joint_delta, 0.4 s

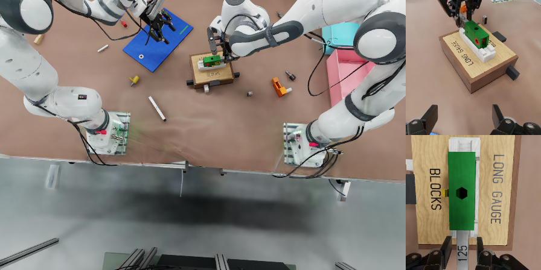R joints 19 19 33 -120 -18 134 -40, 366 -77 122, 1 -2 -100, 97 24 0, 34. L joints 4 11 -25 -129 -52 129 125, 439 204 161, -21 -65 -73, -95 31 0, 73. Camera -246 9 1035, 22 1 -98, 6 -100 0

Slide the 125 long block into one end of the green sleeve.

R490490505486511510487499 L500500500500500500500501
